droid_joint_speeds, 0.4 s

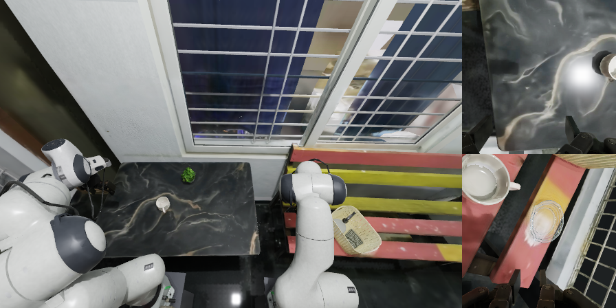R joints 5 50 -21 -117 -4 135 51, 384 -507 -116, -54 -21 -82, -70 -42 57, 27. L joints 26 -14 12 -139 4 125 34, 357 588 246, 0 -1 -100, 1 -100 1, 87. Camera -47 -20 1081, 64 0 -77, 4 -100 3

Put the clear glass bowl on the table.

[-0.03, 0.24, -0.03, 0.12, -0.02, 0.12, 0.01, 0.70, 0.00, 0.00, 0.00, 0.00, 0.00, 0.00, 0.00, 0.00]
